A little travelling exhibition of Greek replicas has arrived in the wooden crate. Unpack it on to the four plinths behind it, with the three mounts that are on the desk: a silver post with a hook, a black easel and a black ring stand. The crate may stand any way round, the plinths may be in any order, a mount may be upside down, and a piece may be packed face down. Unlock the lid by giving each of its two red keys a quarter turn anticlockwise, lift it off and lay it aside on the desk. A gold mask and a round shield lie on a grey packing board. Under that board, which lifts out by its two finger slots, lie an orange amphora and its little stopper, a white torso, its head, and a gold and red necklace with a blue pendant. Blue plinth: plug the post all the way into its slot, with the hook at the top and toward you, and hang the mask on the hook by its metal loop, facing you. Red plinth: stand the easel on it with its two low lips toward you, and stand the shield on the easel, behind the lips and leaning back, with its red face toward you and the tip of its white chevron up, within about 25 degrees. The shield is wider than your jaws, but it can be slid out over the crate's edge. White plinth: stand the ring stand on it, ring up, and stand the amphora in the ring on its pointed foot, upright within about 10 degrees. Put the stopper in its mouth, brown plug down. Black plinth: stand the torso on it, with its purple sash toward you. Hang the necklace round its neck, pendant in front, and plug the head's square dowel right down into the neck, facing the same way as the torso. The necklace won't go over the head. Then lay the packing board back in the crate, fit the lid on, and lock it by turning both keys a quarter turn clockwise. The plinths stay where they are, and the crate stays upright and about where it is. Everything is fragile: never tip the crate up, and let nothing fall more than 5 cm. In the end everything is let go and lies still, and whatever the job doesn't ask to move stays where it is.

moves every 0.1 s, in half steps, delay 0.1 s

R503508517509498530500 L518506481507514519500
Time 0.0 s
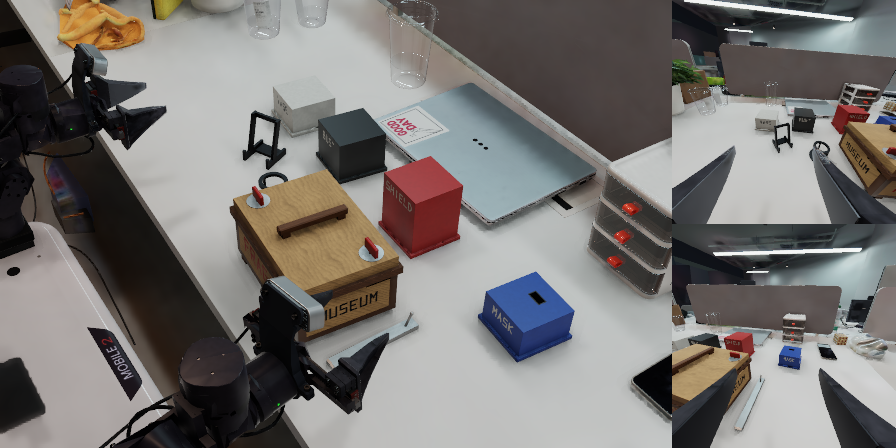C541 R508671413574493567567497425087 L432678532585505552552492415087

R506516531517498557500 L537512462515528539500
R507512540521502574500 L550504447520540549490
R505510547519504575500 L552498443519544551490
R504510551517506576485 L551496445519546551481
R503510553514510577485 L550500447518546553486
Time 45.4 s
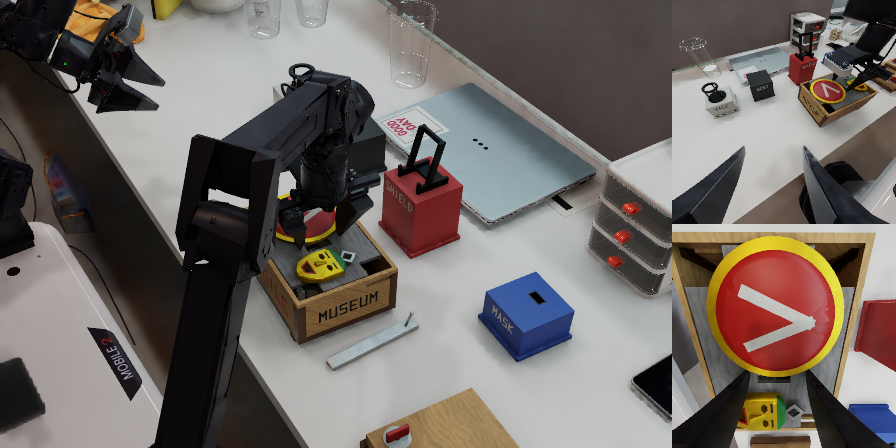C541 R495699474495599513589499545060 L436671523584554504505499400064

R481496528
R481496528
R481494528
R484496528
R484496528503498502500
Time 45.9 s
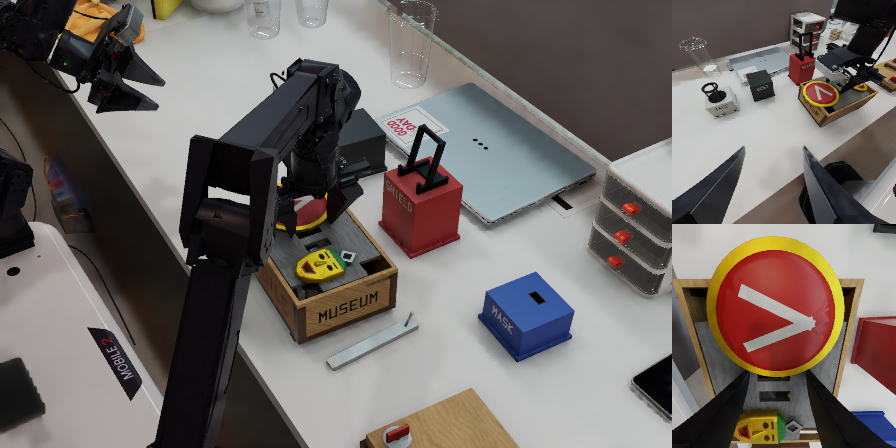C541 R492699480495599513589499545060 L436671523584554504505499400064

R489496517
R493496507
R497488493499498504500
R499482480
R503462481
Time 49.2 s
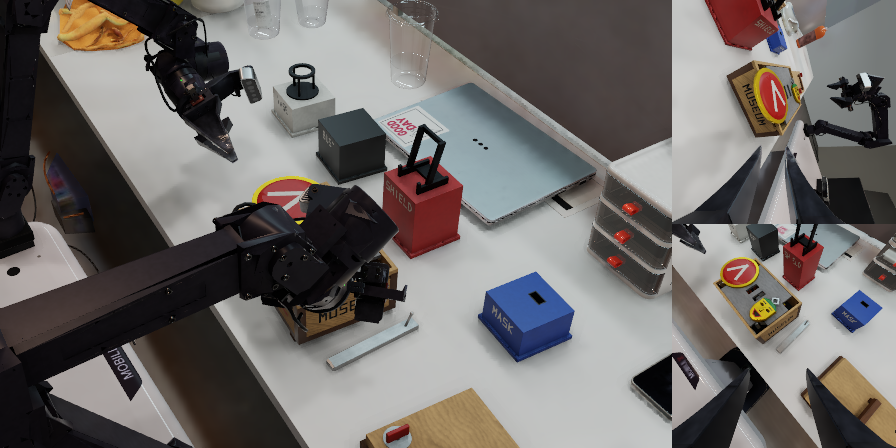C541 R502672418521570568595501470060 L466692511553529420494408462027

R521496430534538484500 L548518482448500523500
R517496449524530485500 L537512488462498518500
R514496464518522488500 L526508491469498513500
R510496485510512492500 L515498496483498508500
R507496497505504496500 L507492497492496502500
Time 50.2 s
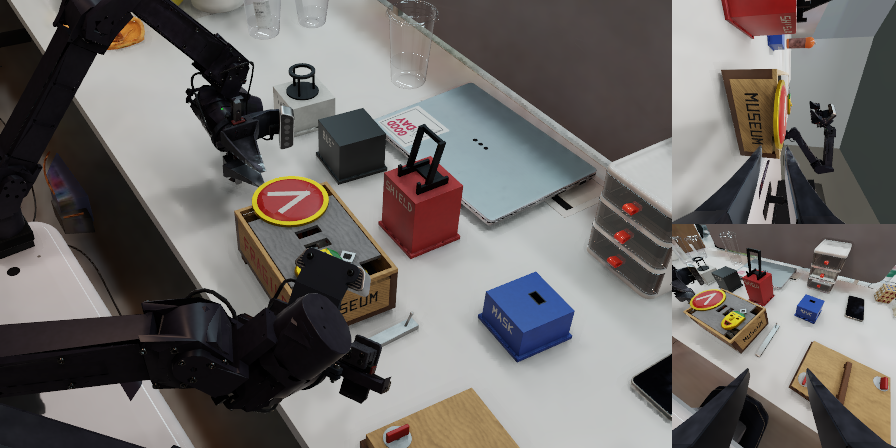C541 R505672406545553572585499447060 L474698508550514414507401489027

L500494500
hold
hold
hold
hold
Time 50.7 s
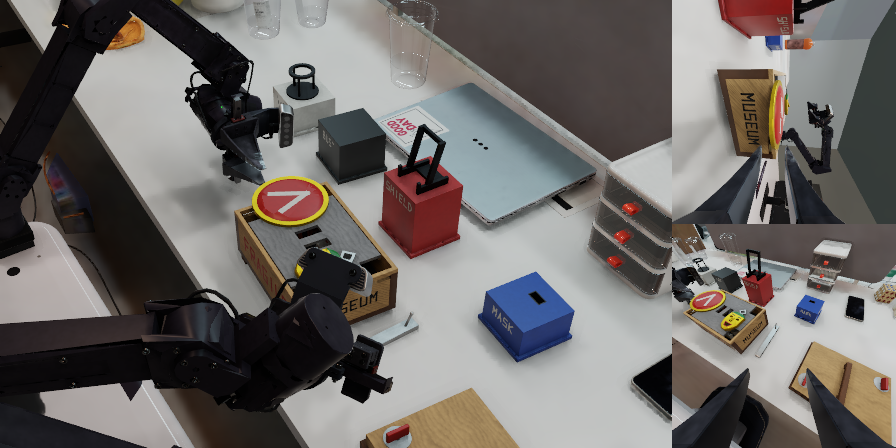C541 R505672406545553572585500447060 L474697508550513414508401490027

L517504489
L532506478
L532504471
L523502472
L514502478
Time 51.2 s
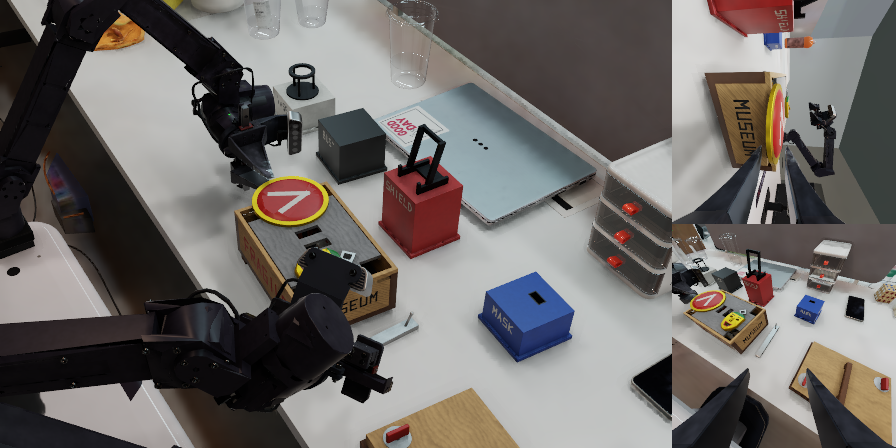C541 R505672406545553572585500447060 L478698502550513414508401489027

L509500482497500501500
L507500490497500501494
L504500498498500499494
hold
hold
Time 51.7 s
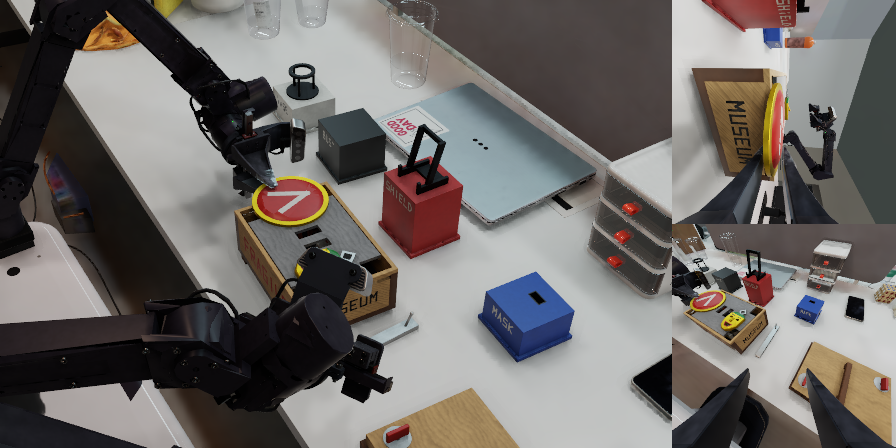C541 R505672406545553572585500447060 L479698500550512414508401491022

hold
hold
L502500501500500500492
L502500501500500500492
hold
hold
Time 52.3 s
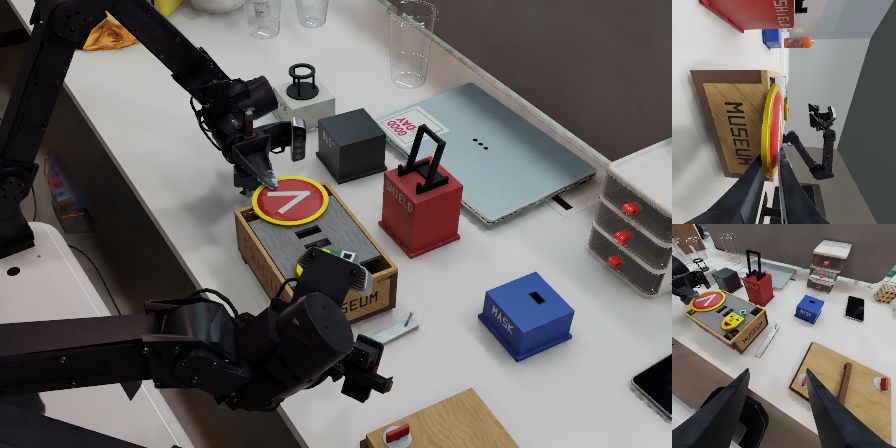C541 R505672406545553572585499447060 L479698500550512414507401490014

hold
hold
L498500499500500500486
L498502499500500500486
L500502500502500501492
L500502500502500501492
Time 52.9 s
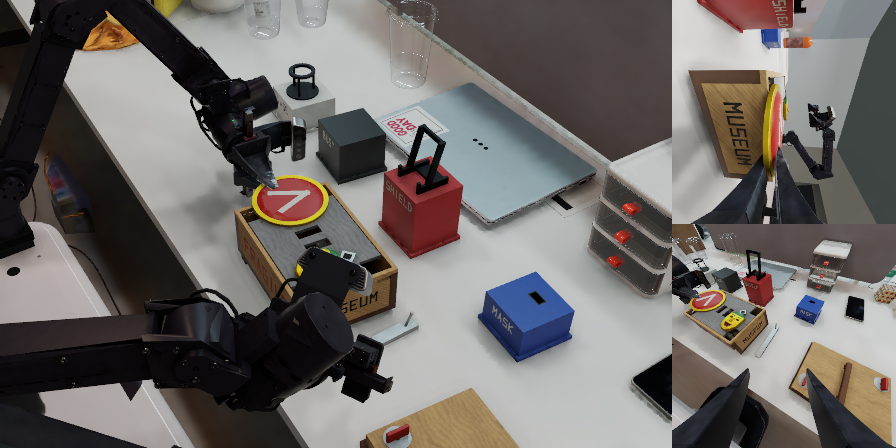C541 R505672406545553572585499447060 L479698500550512414507401491009

L500504500502500501492
L498490499501500503492
L497478498
L498464499
L502454501
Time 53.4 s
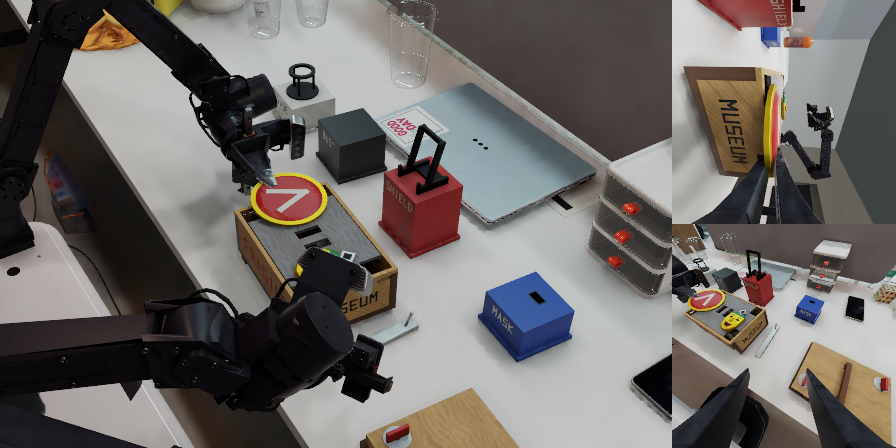C541 R505672406545553572585499447060 L478695499549513414510401491008

L502466501
L502478501499500494493
L501486498
L501486498
L502486501
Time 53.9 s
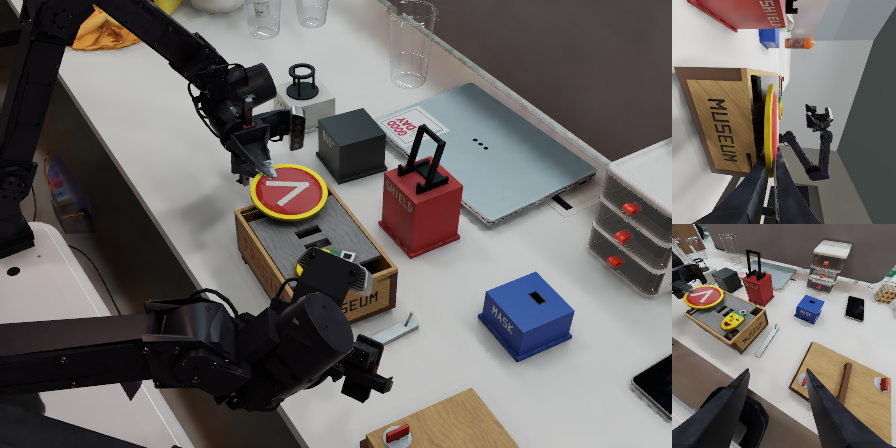C541 R505672406545553572585499447060 L479692500550514414510401490008

L500486500
L501488498
L501490498
L500492500
L498494499
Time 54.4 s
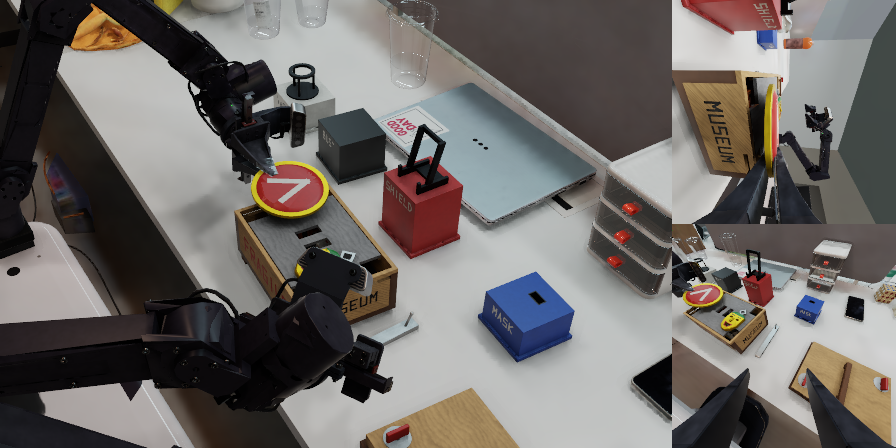C541 R505672406545553572585499447060 L479691500550513414509401490008

L498496499
hold
hold
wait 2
L521462497514502478493
L541426496528502458493
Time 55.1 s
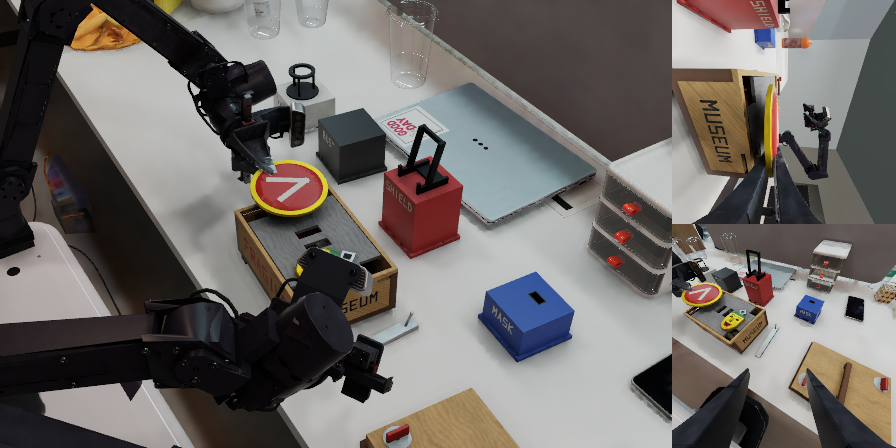C541 R505672406545553572585499447060 L479689500550512414505401489008

L563412496540500440493
L577426501542498437493
L590454509541494438493
L597468514538492436493
L605488519536492435493
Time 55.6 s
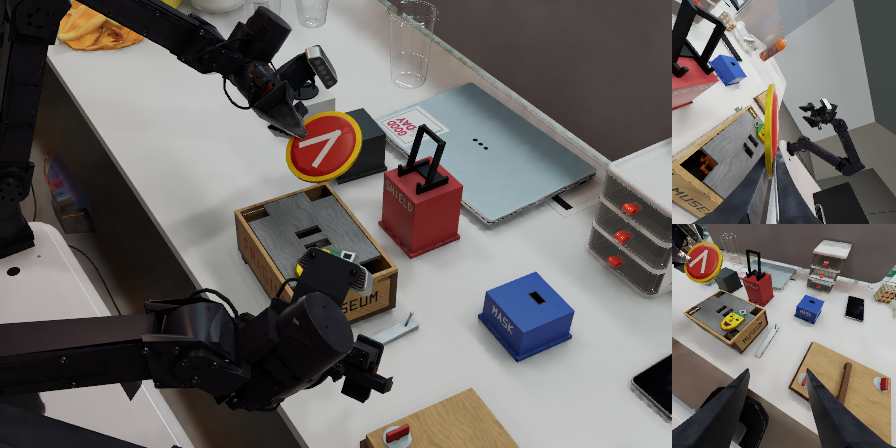C541 R505672406545553572585499447060 L495672498553510415456418463008

L608494522534490434493
L606500525530488433493
L605502527528488432493
L593500526522488438493
L582498526518488445493
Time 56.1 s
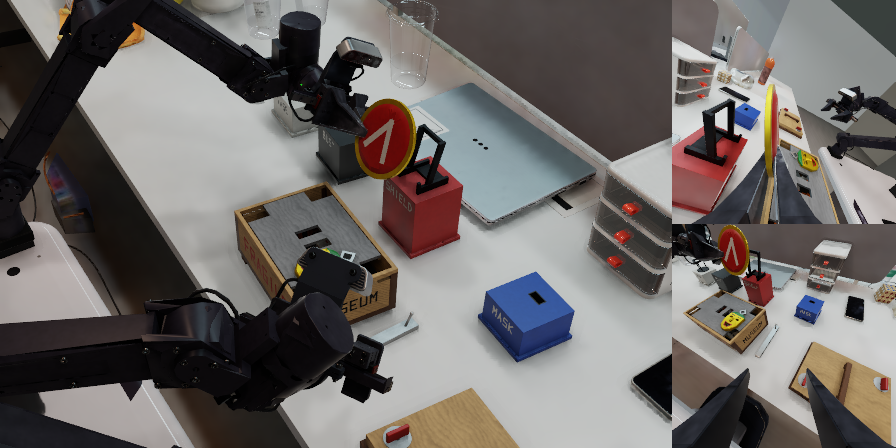C541 R505672406545553572585499447060 L516674502554501416424458451008

L563494521512488457493
L550492519507488468493
L536488514501488481493
L524488511498486489493
L518488509496486495493
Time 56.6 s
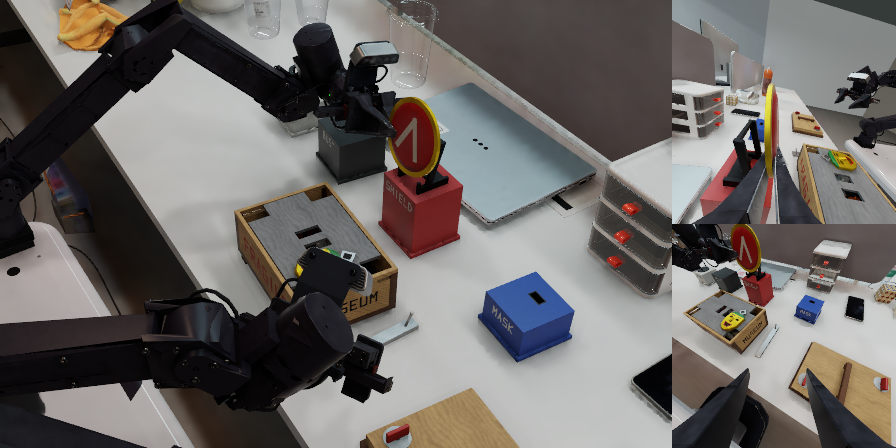C541 R505672406545553572585499447060 L523675503553496415417478449008

L518490509496486495493
L518490512496486495493
L518488512496486495493
L517490511495488497493
L513492509497490498493
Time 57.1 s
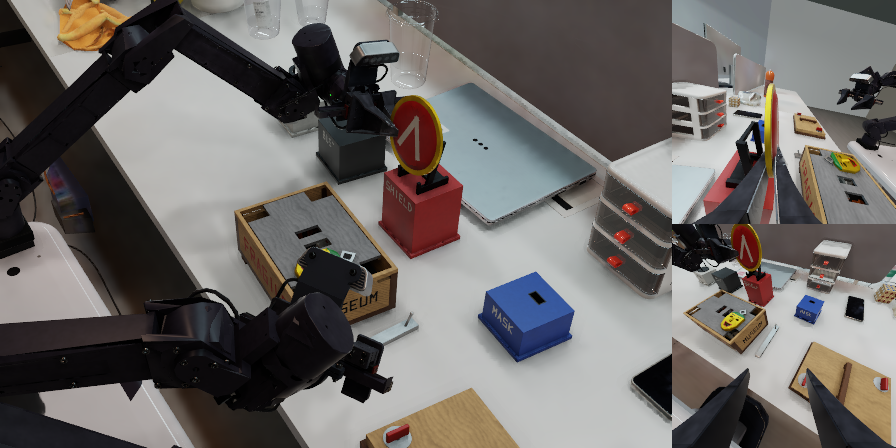C541 R505672406545553572585499447060 L525674504556494417418478447008

L508496506
L505500503
hold
hold
hold
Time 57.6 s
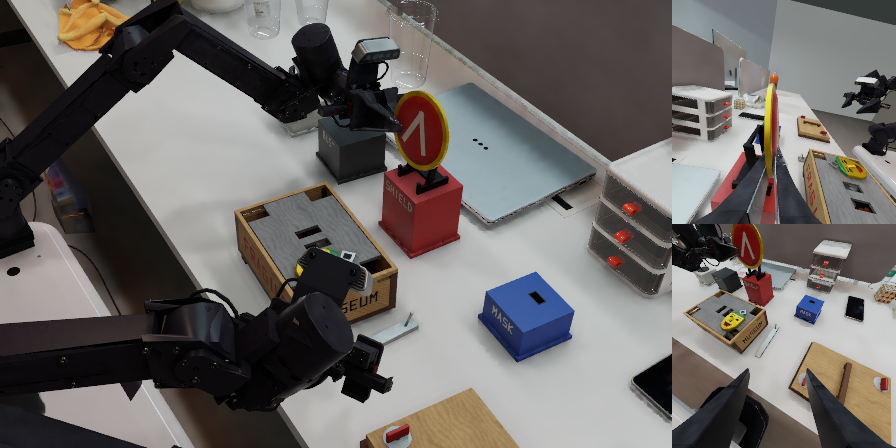C541 R505672406545553572585499447060 L526674505558493419420478445008

L499502502
L499506504
L499508504
L501510506
L504514508
L509516508
L506514506
L502512504
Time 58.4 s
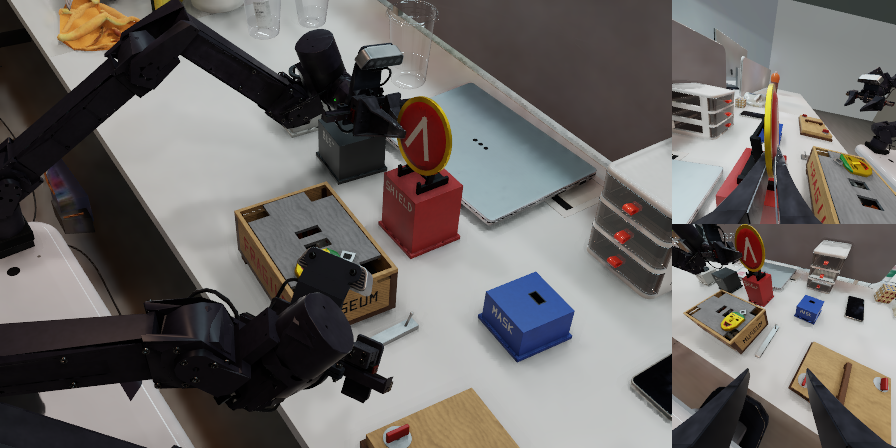C541 R505672406545553572585499447060 L527677506558493419420478444008

L499512504
L499512502
L497514501
L499514502
L499512502
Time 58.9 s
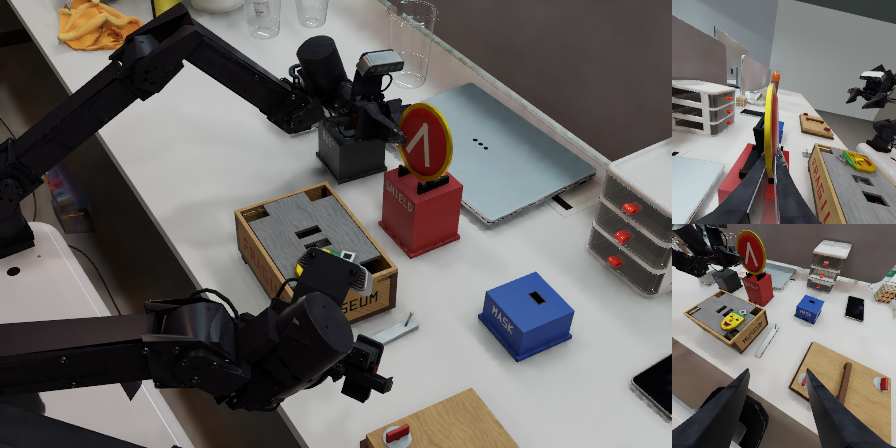C541 R505672406545553572585499447060 L527680506558493419420478444008

L498508503
hold
hold
hold
L497500501500500500520
L497500501500500500520
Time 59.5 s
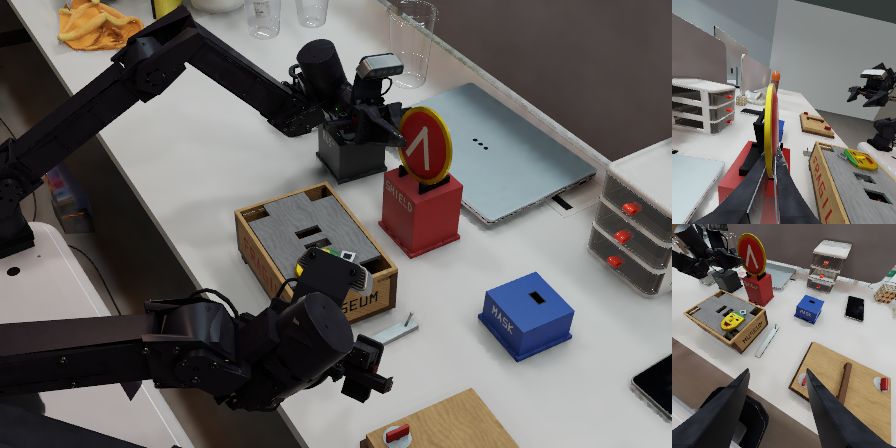C541 R505672406545553572585499447060 L527681506558493419420479444012

L497502501499500502514
hold
hold
hold
hold
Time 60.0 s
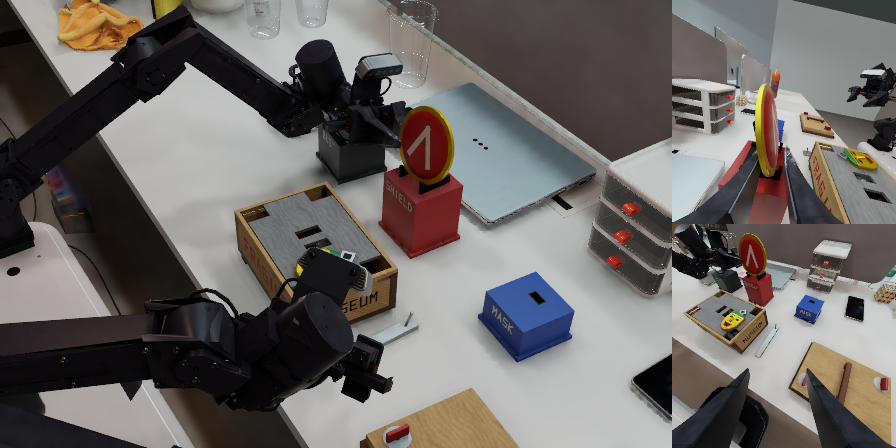C541 R505672406545553572585499447060 L527681506558493419420478444026

R509512494500528522500 L482504519502502501500
R515522488501558542500 L466506540
R514528500504570551500 L459508547506498499500
R509528516507566550500 L459508540507494500500
R506532528507562550500 L447504522508490506500
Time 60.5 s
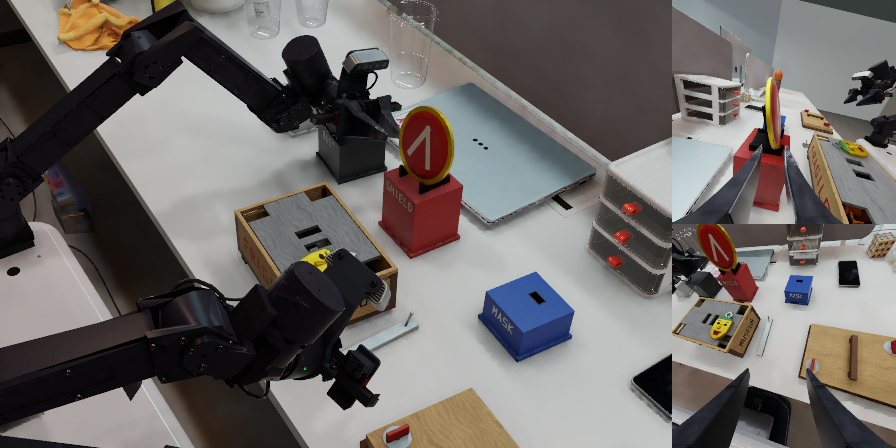C541 R505677408549567556561521423060 L521683515561495421422477441026

R507534533507562550500 L431502514511486512500
R507538540506562552500 L411496515514478514505
R509542544506562552500 L396496519518472517505
R507546548503560553500 L384496519519468518510
R506548549502560552500 L377496514520468521508
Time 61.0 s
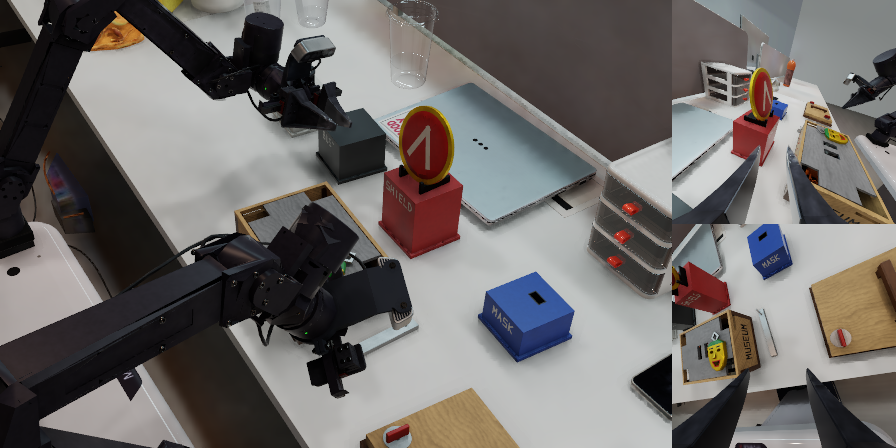C541 R506688419536585538509538408060 L498680519575511435439474425034

R506550549502560552500 L375494511519468522512
R507552550499560552500 L373494507518470524509
R506552552501560553500 L372496504518468524513
R503552553501560553500 L374498502517468526509
R504550551498558554500 L374498502518466527510
